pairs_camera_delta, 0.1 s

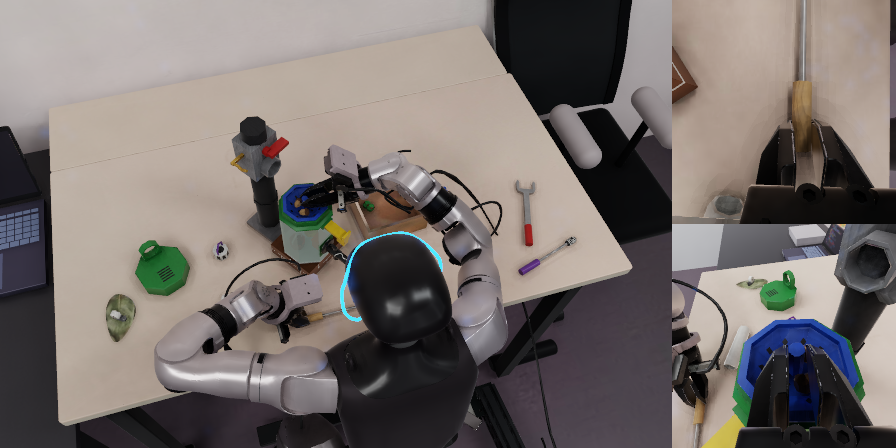R -54 -45 1059, -93 27 27, -9 -84 53, 11. L -59 182 1121, 49 33 81, 28 82 -50, 13. Camera 1067, 0 -53 -85

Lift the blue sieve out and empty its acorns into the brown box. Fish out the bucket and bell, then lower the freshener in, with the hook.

R: position x=+0 y=-11 z=-19 rotation rx=-0.1 ry=-0.3 rz=-0.2 grip=-11 | L: position x=-1 y=-8 z=-13 rotation rx=-0.4 ry=-0.1 rz=+0.0 grip=-13
